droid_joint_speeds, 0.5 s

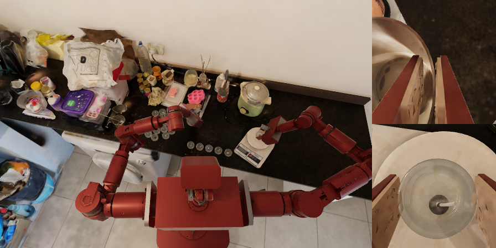R joints 10 26 -7 -105 103 67 -20, 389 -371 87, 22 36 -91, 86 -50 1, 41. L joints 5 100 -23 -80 -61 86 -34, 476 -22 131, 34 -40 -85, -77 -64 0, 6. Camera -110 32 1137, 48 1 -88, -1 -100 -1

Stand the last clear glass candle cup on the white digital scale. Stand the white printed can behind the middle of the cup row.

[-0.10, -0.01, -0.05, 0.00, -0.06, -0.12, -0.02, 0.59, -0.10, 0.34, 0.18, 0.46, -0.41, -0.39, 0.70, 1.00]
